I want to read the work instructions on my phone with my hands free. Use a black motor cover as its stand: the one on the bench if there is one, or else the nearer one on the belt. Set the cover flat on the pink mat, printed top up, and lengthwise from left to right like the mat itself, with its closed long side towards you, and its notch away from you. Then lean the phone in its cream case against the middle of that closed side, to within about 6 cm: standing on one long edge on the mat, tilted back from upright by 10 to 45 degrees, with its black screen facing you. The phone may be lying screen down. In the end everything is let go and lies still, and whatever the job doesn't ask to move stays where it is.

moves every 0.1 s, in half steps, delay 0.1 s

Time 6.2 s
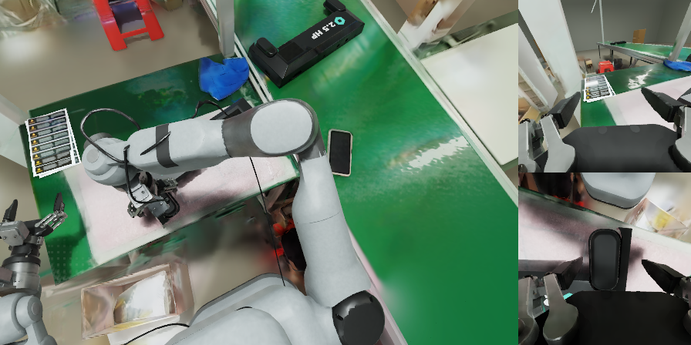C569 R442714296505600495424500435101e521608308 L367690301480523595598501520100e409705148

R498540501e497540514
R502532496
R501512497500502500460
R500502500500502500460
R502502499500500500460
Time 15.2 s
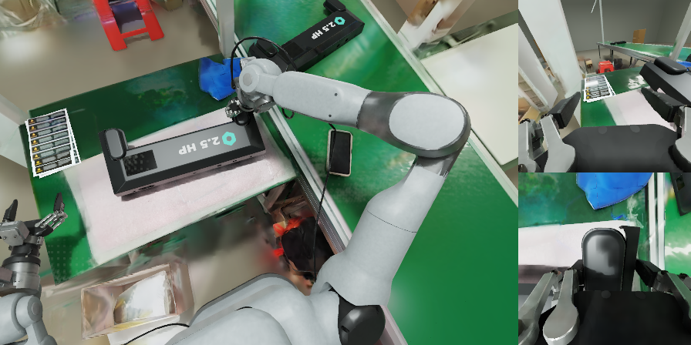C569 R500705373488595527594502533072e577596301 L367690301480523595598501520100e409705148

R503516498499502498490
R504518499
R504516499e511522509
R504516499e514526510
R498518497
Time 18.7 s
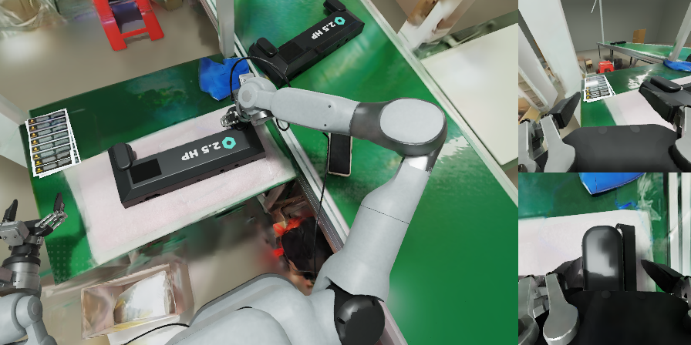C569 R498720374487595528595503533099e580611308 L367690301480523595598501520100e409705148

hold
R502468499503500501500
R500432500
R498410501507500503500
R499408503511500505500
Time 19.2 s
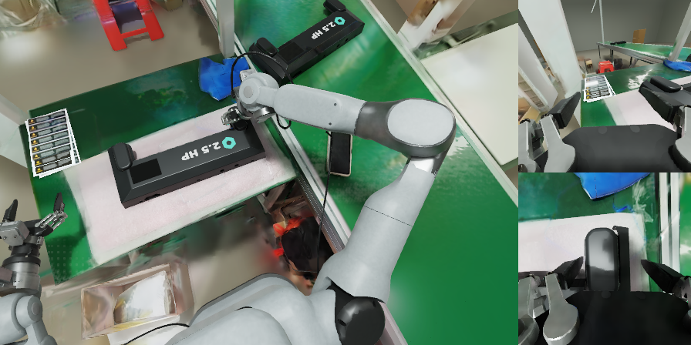C569 R499710373488595530595502532099e584608305 L367690301480523595598501520100e409705148

R513416494513498505500
R521418488513498505500
R512450489508500504500
R502482496
hold
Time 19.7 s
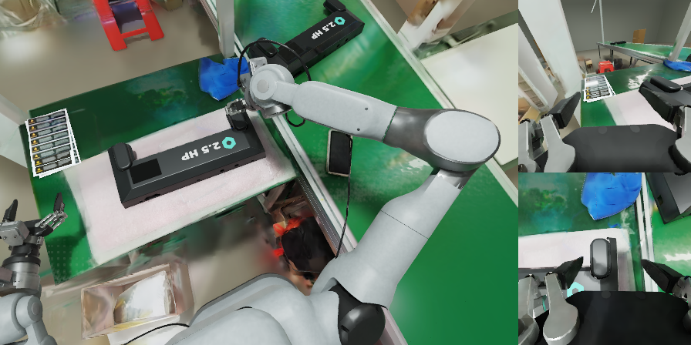C569 R502696371484592537594503533099e593605298 L367690301480523595598501520100e409705148

hold
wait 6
R528502495504506502500
R558506492511512505500
R570510486509514506500
R538508484505506504500
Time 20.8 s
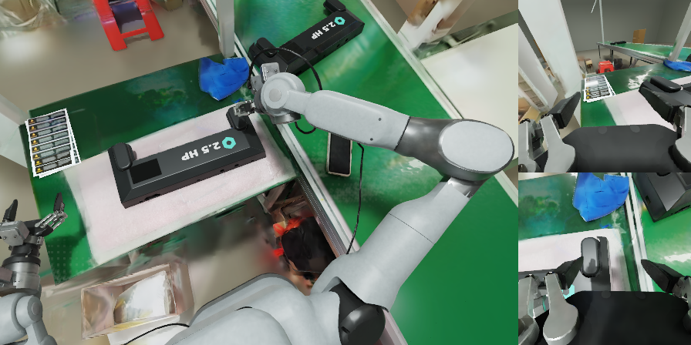C569 R512696371485589543597504526099e602609294 L367690301480523595598501520100e409705148

R536504485505506504500
R554506483505510504500
R569512480505514504500
R537506487502508503500
R535510484501506502500
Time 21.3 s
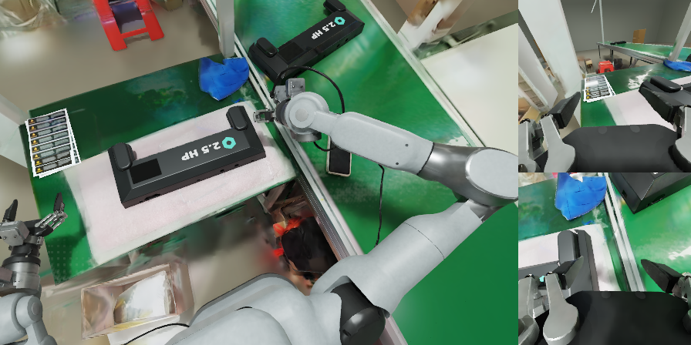C569 R525698368486586548598506518099e615619285 L367690301480523595598501520100e409705148

R554512483504510502500
R564520476502512503500
R533510485501506502500
R533510485503506501500
R553514481504508499500
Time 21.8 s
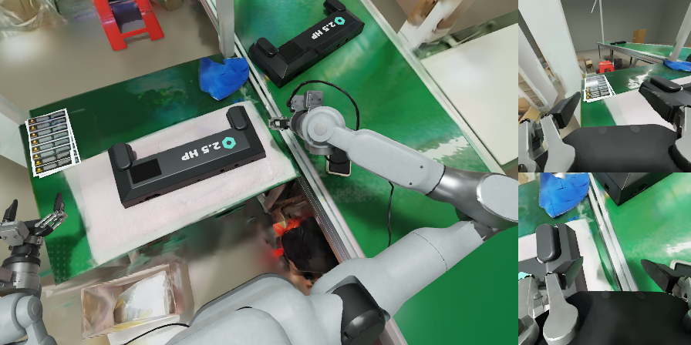C569 R538701365490584553599506509099e624632276 L367690301480523595598501520100e409705148

R561524473500510500500
R532512483500506500500
R533508485501506502500
R554512480503508501500
R561518476501512502500
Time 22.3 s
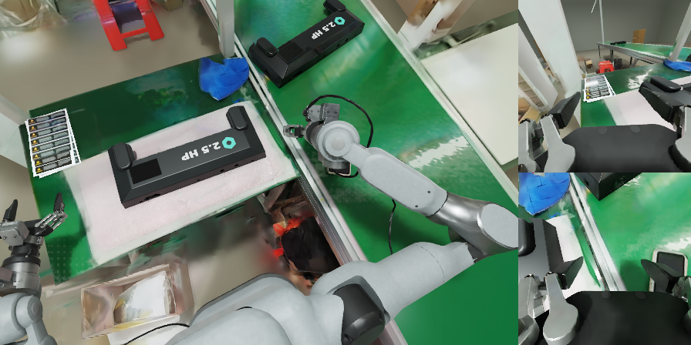C569 R550705360494584554600505503099e629647267 L367690301480523595598501520100e409705148

R531506486501506502500
R533506485502504499500
R555512477501508497500e509530446
R563518472499510498500e511526434
R539508483
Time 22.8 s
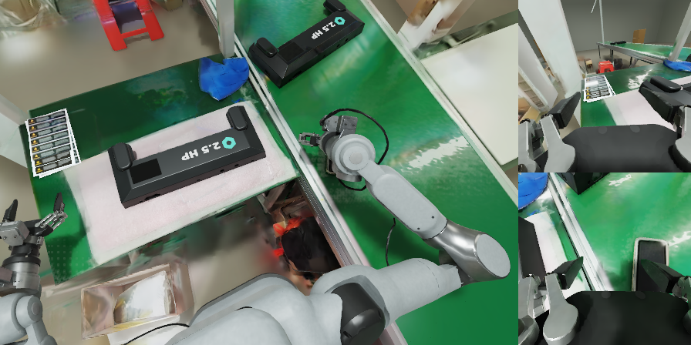C569 R565708354500584555600504494099e632662252 L367690301480523595598501520100e409705148

R538508481499506498500
R556508476501506497500e508508444
R562512475499508498500e509498436
R543508481
R531506486
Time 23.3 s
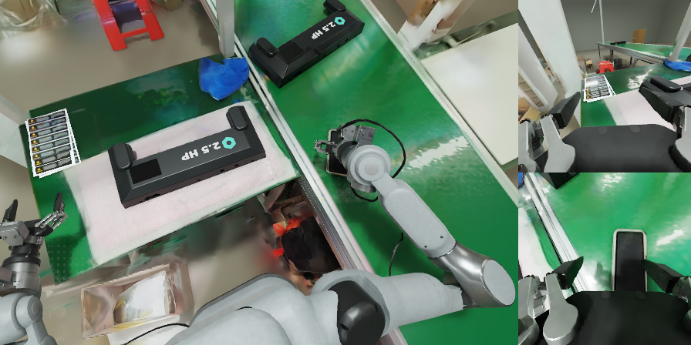C569 R577711349504584554599503489099e633665240 L367690301480523595598501520100e409705148

R531504486499502498500e507480468
R531504486e511466473
R525504488499502496500
R522504490
R516504492
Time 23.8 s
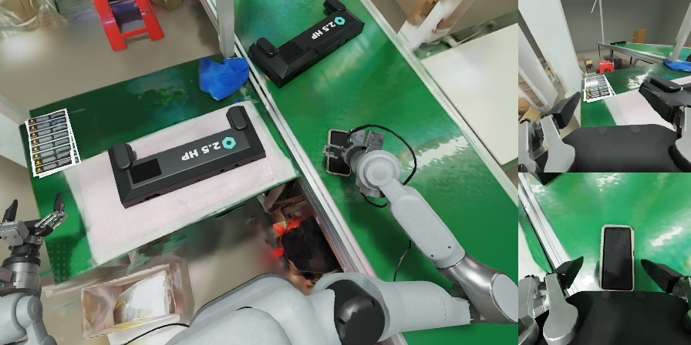C569 R583711347506584554599501487099e634662233 L367690301480523595598501520100e409705148

R514502493499502498500e509462489
R514502493e509452492
R514502493
R514504493
R508502497e504478495
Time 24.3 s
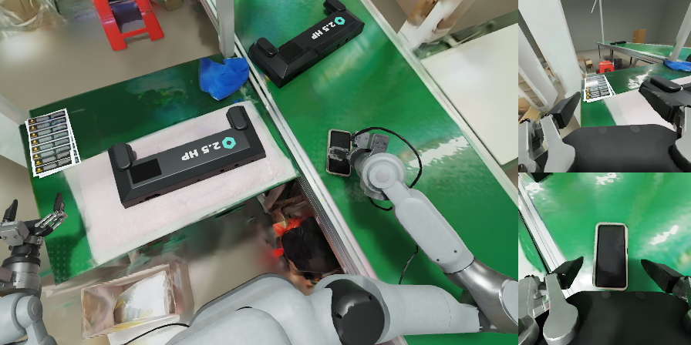C569 R587712345507584553599500486099e635657230 L367690301480523595598501520100e409705148

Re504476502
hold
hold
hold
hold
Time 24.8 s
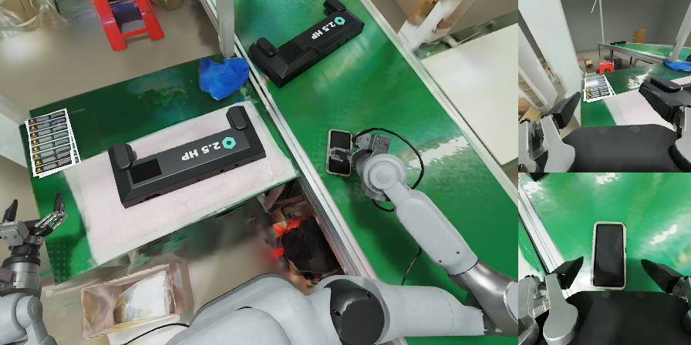C569 R587712345507584553599500486099e636654230 L367690301480523595598501520100e409705148

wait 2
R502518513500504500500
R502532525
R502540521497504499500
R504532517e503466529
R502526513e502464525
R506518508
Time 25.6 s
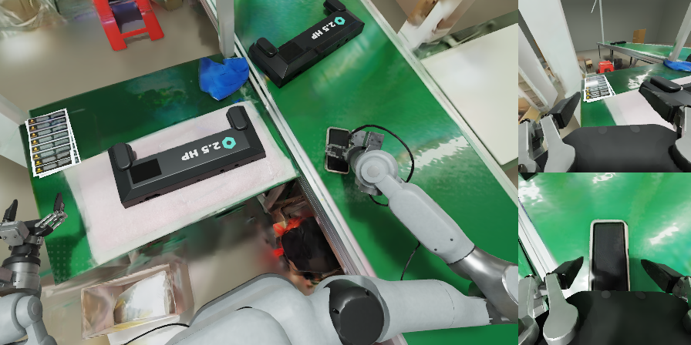C569 R587719350508584553599501483099e636651236 L367690301480523595598501520100e409705148

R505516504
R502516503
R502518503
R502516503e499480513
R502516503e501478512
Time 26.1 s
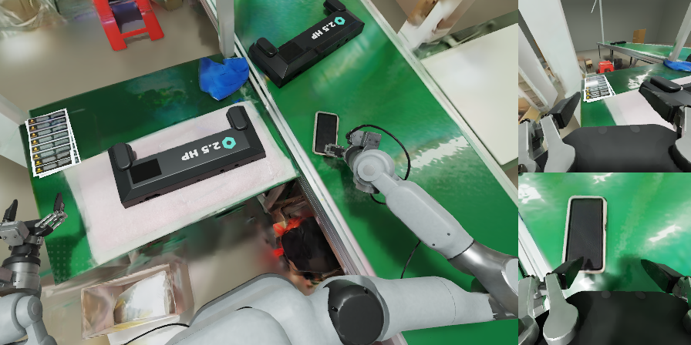C569 R587723352508584553599501483099e636648238 L367690301480523595598501520100e409705148

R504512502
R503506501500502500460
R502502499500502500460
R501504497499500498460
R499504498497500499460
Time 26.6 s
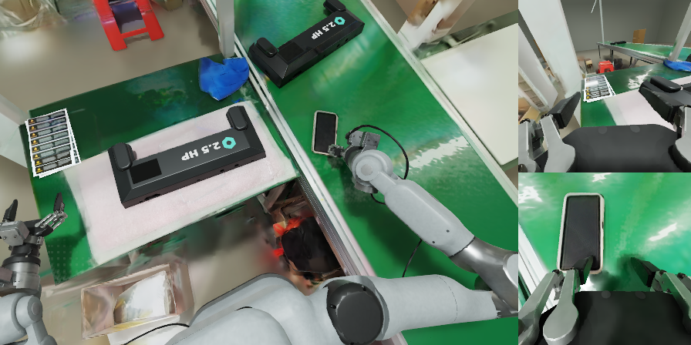C569 R588724353509584553598500483064e636646239 L367690301480523595598501520100e409705148

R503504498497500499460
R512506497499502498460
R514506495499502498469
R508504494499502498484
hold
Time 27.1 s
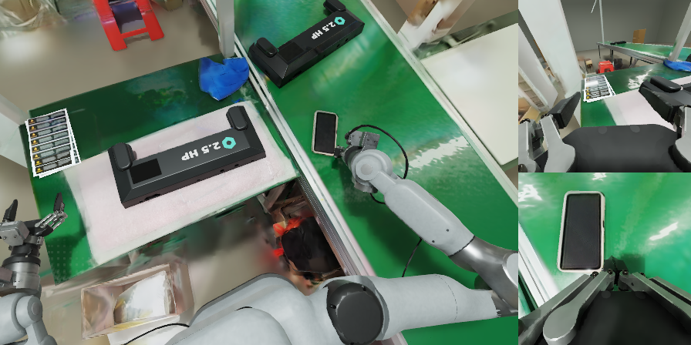C569 R588724352510585553598500482000e636646240 L367690301480523595598501520100e409705148

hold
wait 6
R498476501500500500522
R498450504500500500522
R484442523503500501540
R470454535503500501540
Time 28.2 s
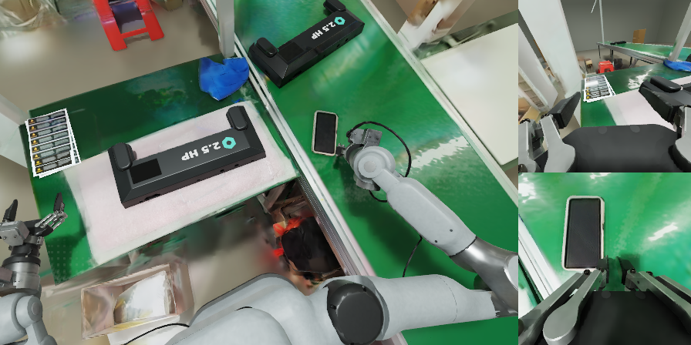C569 R587718353510585552598500482028e636646242 L367690301480523595598501520100e409705148

R464470539503498501540
R470480537503500501540
R476488528501500502540
R486492519501500502529
R491492516502500499514e495488521
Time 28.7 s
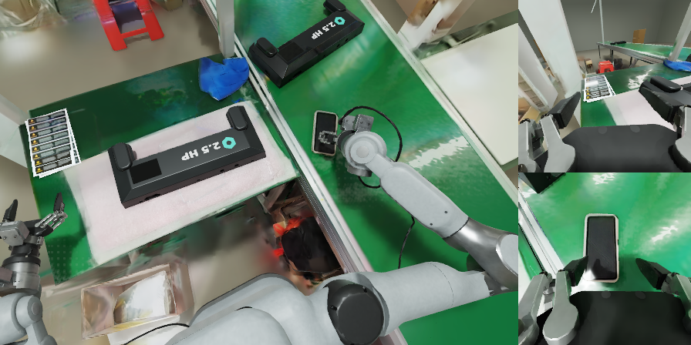C569 R579714359509585552599500483096e634645251 L367690301480523595598501520100e409705148

R487492516e494488523
R486494515
R492494513
R492494513
R490494514
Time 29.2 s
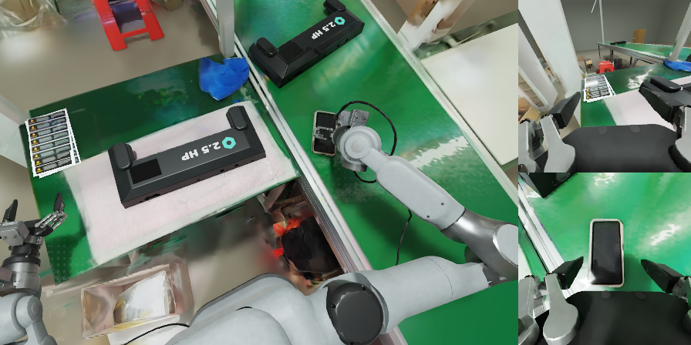C569 R576713362509585553599500483099e633644256 L367690301480523595598501520100e409705148

R490494514
R493494512
R497494507
R501494504
R499494503
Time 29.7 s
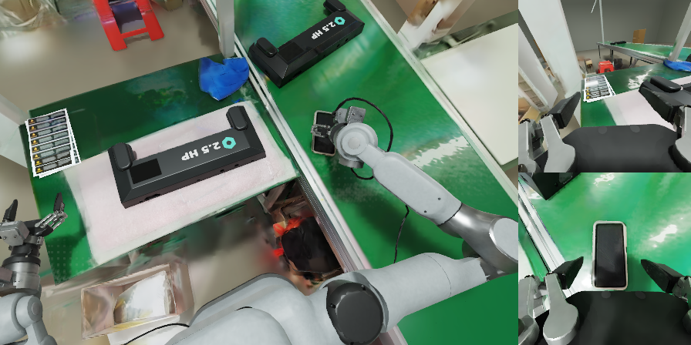C569 R575712364509585553599500483099e633643258 L367690301480523595598501520100e409705148

R499496503
R499496503
R499496503
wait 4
R502520513
R503534522
R508542519
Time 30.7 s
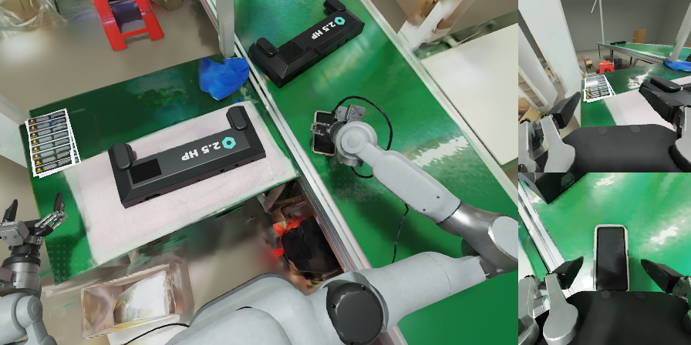C569 R575713367509584554599500483099e632643260 L367690301480523595598501520100e409705148

R507536514
R505530511
R504522507
R505518504
R504518502
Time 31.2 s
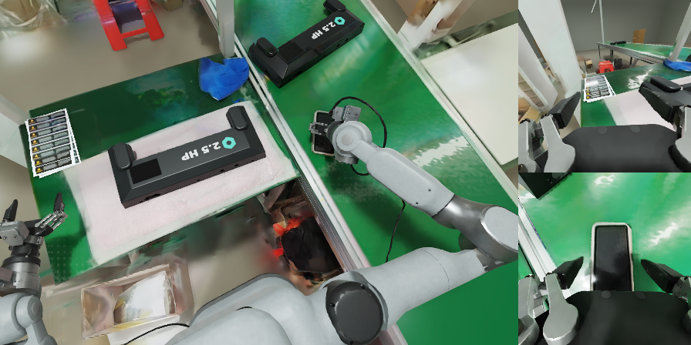C569 R576720370509584553599500483099e631643263 L367690301480523595598501520100e409705148

R501520502
R502520503
R504518502
R503516501
R502510499498502501460
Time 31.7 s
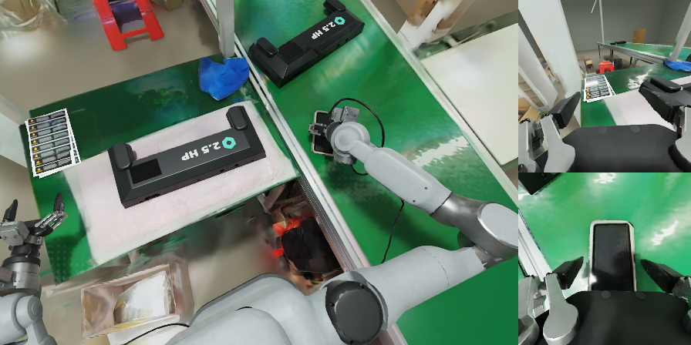C569 R576724372509584553599500483099e631643264 L367690301480523595598501520100e409705148

R502506499498500501460
R502504499500500500460
R503506498499500498460
R504508495499500498460
R505510494499500498460
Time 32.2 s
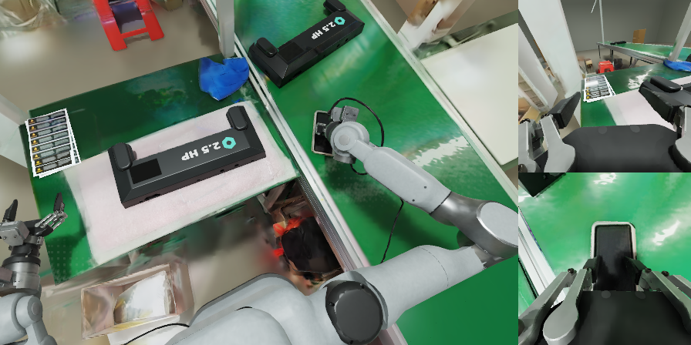C569 R575723372508584554599501483031e630643265 L367690301480523595598501520100e409705148

R507510493497502499469
R508508494496502498483
R508506497
R508504497
R508504497
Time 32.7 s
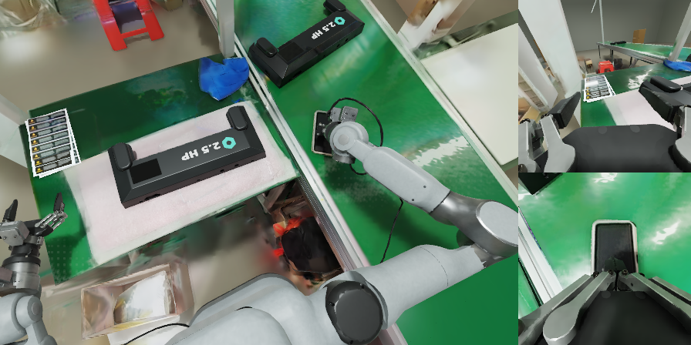C569 R575724372509584553599501483000e630643265 L367690301480523595598501520100e409705148

R506504498
R506504498
R508504497
R508504497
R506504498
R506504498
R508504497
R508504497
R506504498
R506492498500500500514
R508480497500500500510
R503472498500502500540
R491464501503500501540
R486470505504498502540
R489484505504498502540
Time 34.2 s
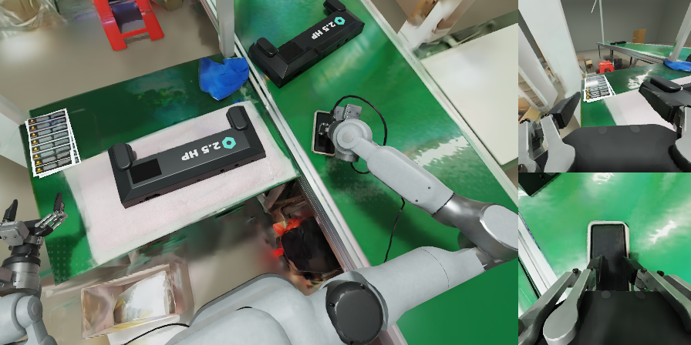C569 R577720370510585552598499482050e631643264 L367690301480523595598501520100e409705148

R493490504503498501540
R493490504503498501536
R493490504503500501521
R492490506503500501509
R493492504
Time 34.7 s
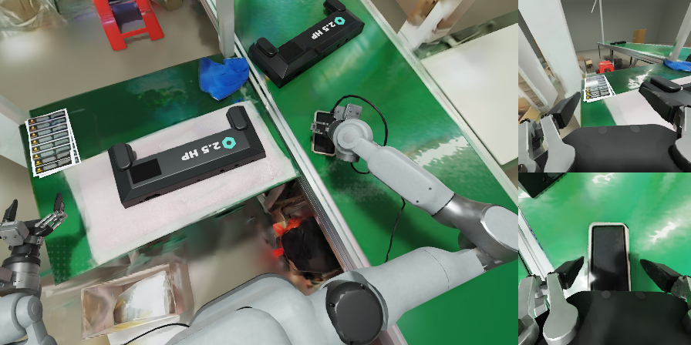C569 R577719370510585552598499482099e631643263 L367690301480523595598501520100e409705148

R495496503
R497498502
hold
hold
hold
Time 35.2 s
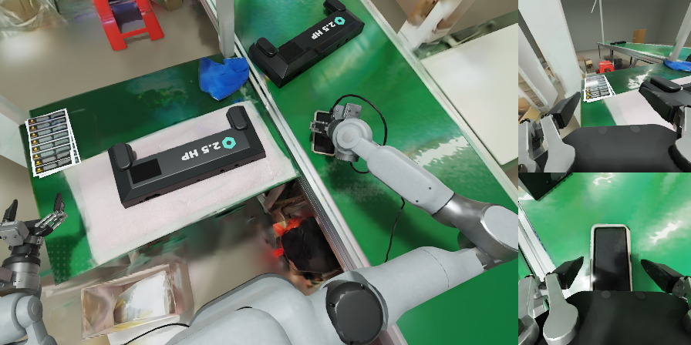C569 R576719371510585553598500482099e631643264 L367690301480523595598501520100e409705148

hold
R501512502
R501520502
R502528496
R502520496
R503518498
R502518499
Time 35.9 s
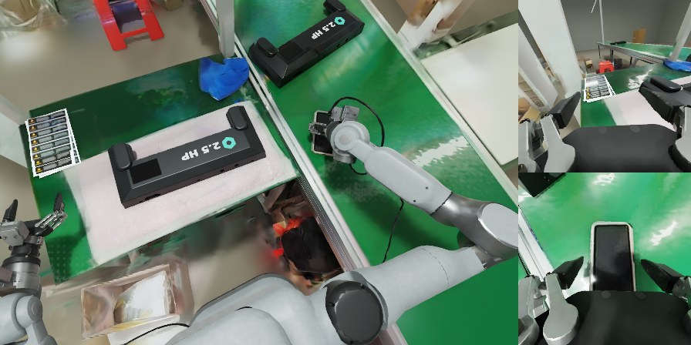C569 R575722371510584553598500482099e630643265 L367690301480523595598501520100e409705148

R503520498
R502520499
R503520498
R502516496498500501460
R503510498498500501460
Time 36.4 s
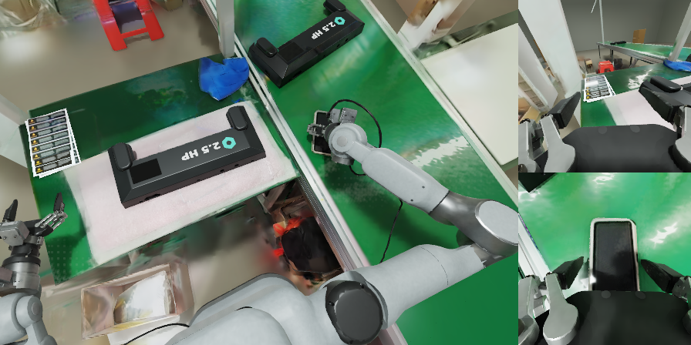C569 R575725372510584553598500482094e630642265 L367690301480523595598501520100e409705148

R503506498498500501460
R499508496498500501460
R499508496498500501460
R499508496498500501460
R499508496
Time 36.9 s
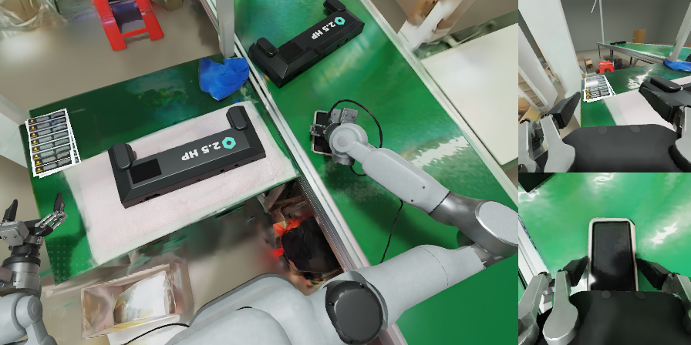C569 R576725372510584553598500482086e630643265 L367690301480523595598501520100e409705148

R499508496
R499508496
R499508496
R499508496
R499508496
R499508496
R499508496
R495476496500498500490
R489446495500496500490
R464440498508488497460
R443454498514482495460
R432470488511478495460
R500500500500500500465
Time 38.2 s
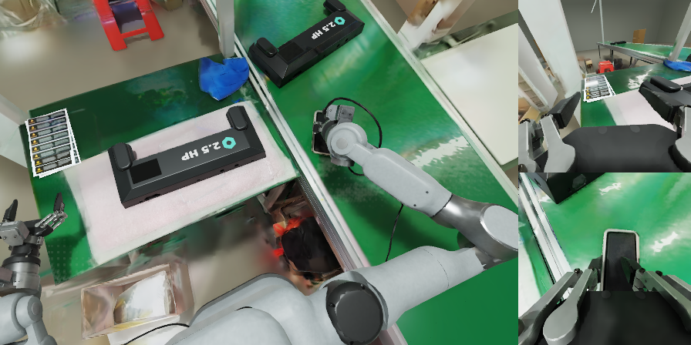C569 R566714371506580560600497494019e631643264 L367690301480523595598501520100e409705148

R500500500500500500482
R498496501
R488500493
hold
hold
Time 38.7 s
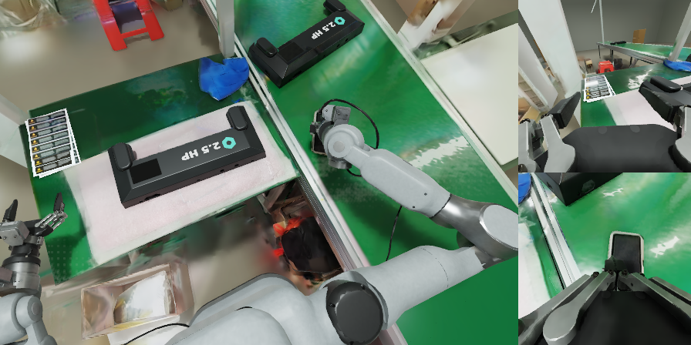C569 R566713371506580560600497494000e631643264 L367690301480523595598501520100e409705148

hold
R519504499494506502540
R533508499491512504540
R535502505495510503540
R527508504497508502540
R521512503497506502540
R517514500496506501540
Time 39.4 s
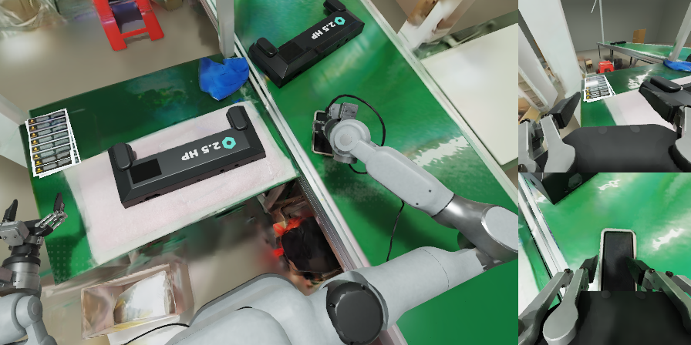C569 R571715371507583556599500487061e631643264 L367690301480523595598501520100e409705148

R516516499496506501532
R513516498497504499518
R513516498496504501507
R513514498
R512512499
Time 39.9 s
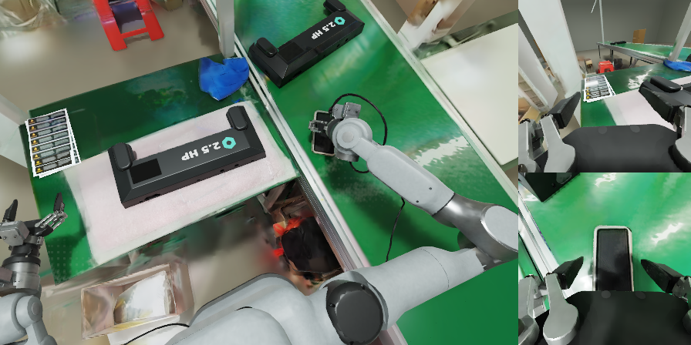C569 R575718371509584553599500483099e631643264 L367690301480523595598501520100e409705148

R506510498
R506506498
R504504499
R502504499
R503504498
R503504498
hold
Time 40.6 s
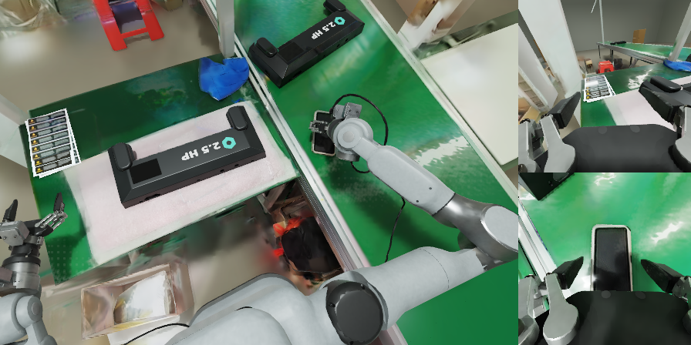C569 R576719371509585552599500483099e631643263 L367690301480523595598501520100e409705148

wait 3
R500506500
R500512500
R500512500
R500512500
R498514501
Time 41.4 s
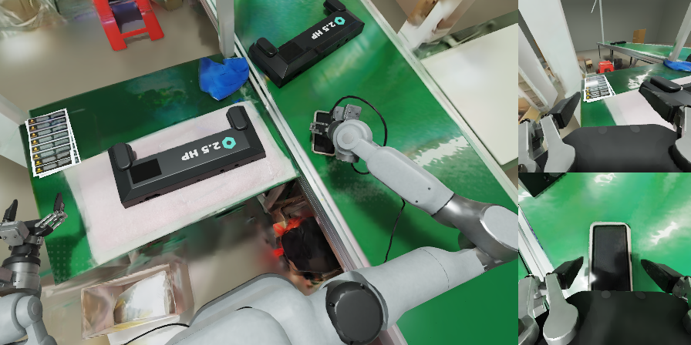C569 R576721371509585552599500483099e631643264 L367690301480523595598501520100e409705148

R499514498
R497512499
R498512501
R498514501
R497514499
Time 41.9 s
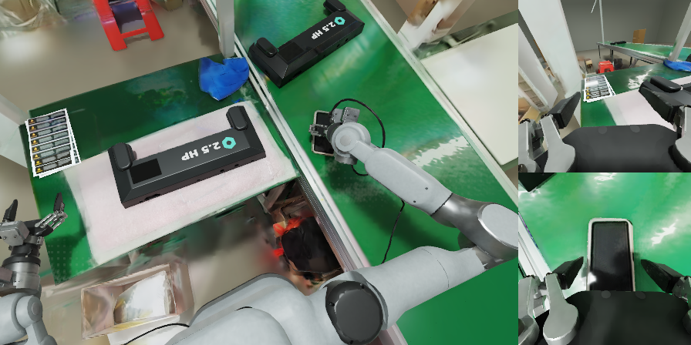C569 R576724371509585552599500483099e631643264 L367690301480523595598501520100e409705148

R497514499
R497514499
R498514501
R497514499
R497512499
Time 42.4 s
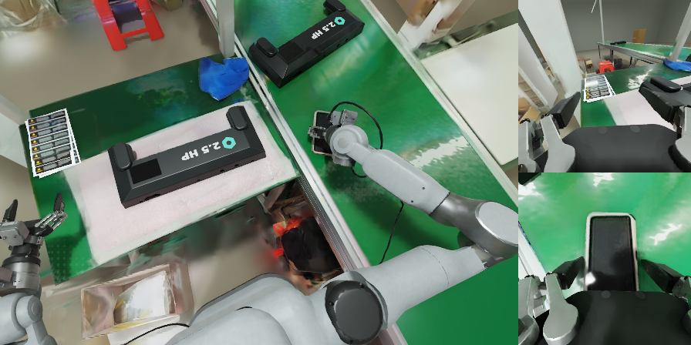C569 R576728371509585552599500483099e630642265 L367690301480523595598501520100e409705148

R497514499
R499516498
R500500500500500500500
R500500500
R499500498
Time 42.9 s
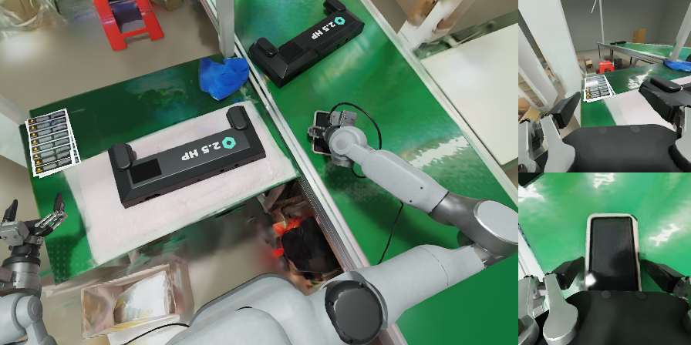C569 R576728372509584554599500483100e630642265 L367690301480523595598501520100e409705148

hold
R499496498
R499490498
R498492501500500500460
R497494502501500502460
R498496501501500502460
R498498501500500500460
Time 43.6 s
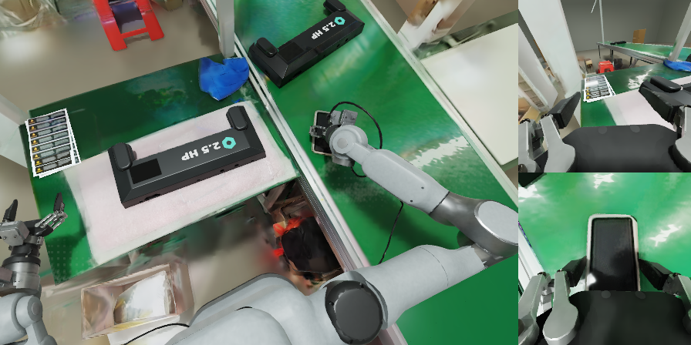C569 R576727372509584553599501483088e630642265 L367690301480523595598501520100e409705148

R498498501500500500460
R498498501500500500460
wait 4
R497472499 L515498497496510501491
R494446499502498499490 L528498495489520502491
R470438501510488500490 L525496495489520505484e444432471
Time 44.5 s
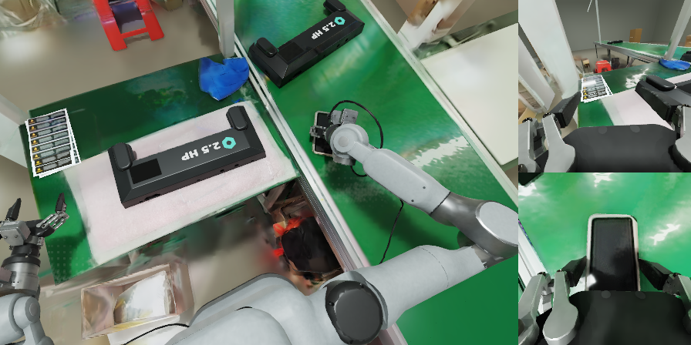C569 R576723371509585553599500483088e631643264 L370689301488526596599502512094e406701147

R446448495514480500490 L521498495491518504489e443424469
R446462488512480499490 L517506493489514502493
R441464487512478499490 L518504495491512501489
R439462488513476498490 L522500497491514501490e459434486
R439466486512478499490 L519500497491514501493e455422484
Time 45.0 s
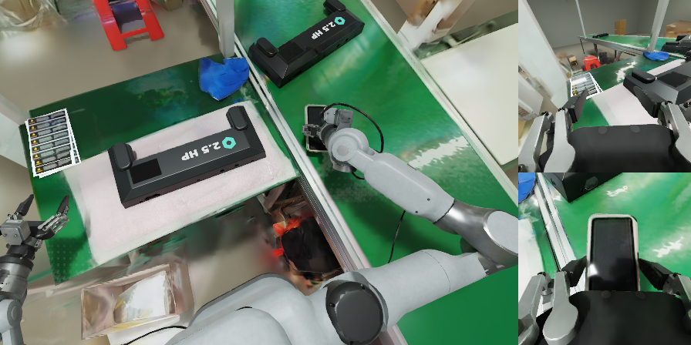C569 R562713368499578562600499502088e632643261 L377688300502533594600503497075e396687143

R442466486514478500490 L515504494489514502489
R437464485516476499490 L521504495489516502491
R440468483512478499490 L518498498489514502494e466436499
R439468481512478499490 L519496499491514501489e464426500
R438464484515478497490 L522502497489514502490
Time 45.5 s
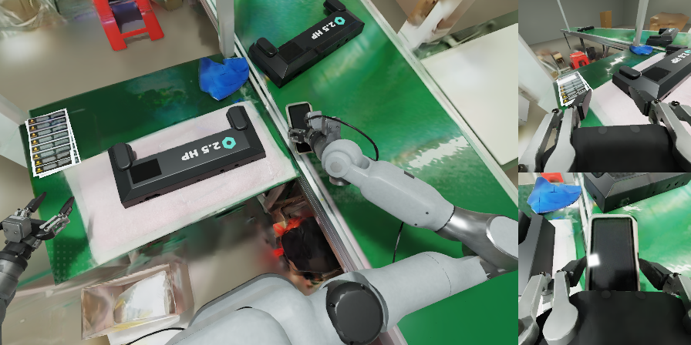C569 R548705365487571569598497522088e632643259 L383687299514541590598505483063e386671142

R440470483513478498490 L521504498489512502493
R438472479513476498490 L522500500489514502489e472436512
R437472478515476497490 L524498500488516501490e470424516
R442476479513480498490 L519500499489514502493
R440482476512478497490 L520502501491514501500
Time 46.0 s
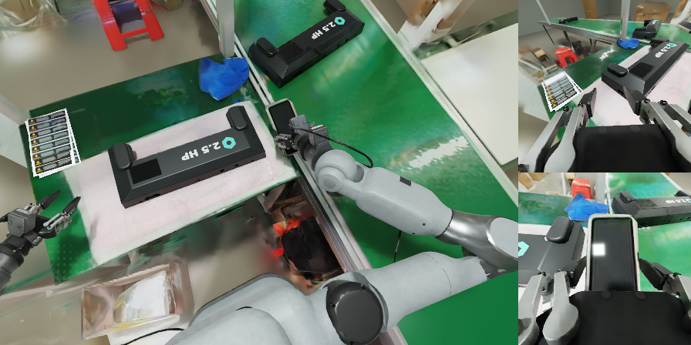C569 R533698360475563574591490540088e632643260 L389687299525550583595504470047e379654146

R435482472512474497490 L526500502488514501500
R443486473511478498490 L521498503489512502500
R446488474511478495490 L522498504489514502500
R435488469513474494490 L527500504488516501500
R445492472511480495490 L519502504489512502500
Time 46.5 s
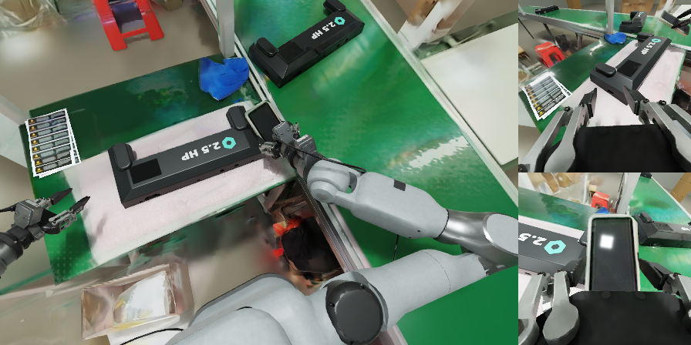C569 R517694354461556573580481557088e631643262 L397686300535557574590501457047e375636153

R445494469511480495490 L521506503488512501500
R439492467514474495490 L529504504486516500500
R448494470511478495490 L522500507489514502500
R451496468511480495490 L523500509491514501500
R440494461514476493490 L530502509488516501500
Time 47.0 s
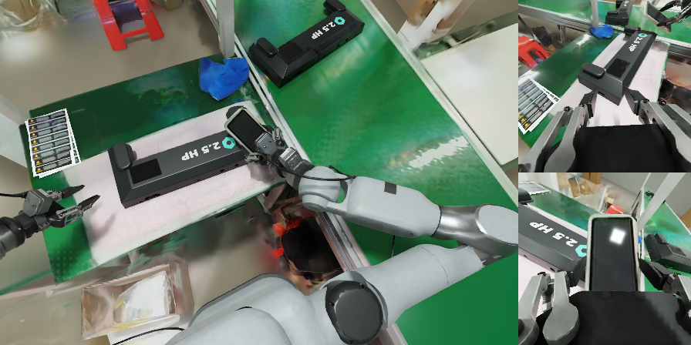C569 R504692347450550571567470568088e630642267 L404686301544564563584496446047e374618165

R453498467511480495490 L522500507489512502500
R455500465511478495490 L524500508488512501500
R447500461516474492490 L534500511486516500500
R456502467511482495490 L524500510491512501500
R458504466513480494490 L525500512491512501500
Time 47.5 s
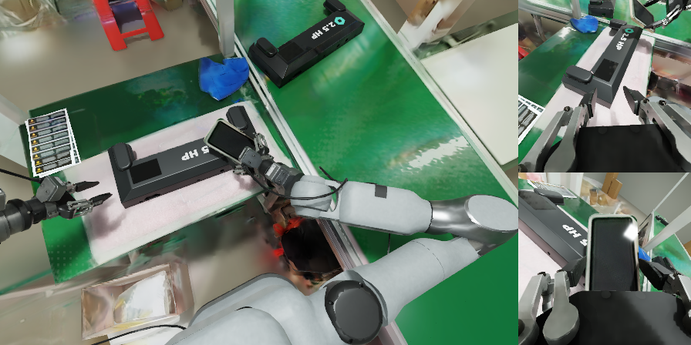C569 R492691339440545566551458575088e627642272 L412686303551570550576491436047e375607179

R447504461519474489490 L539502512486518500500
R463504470510482493490 L527498511491512501500
R467508469510484493490 L523500513491512501500
R458508466519478489490 L538502513486516500500
R450514454523472487490 L550500520484520501500
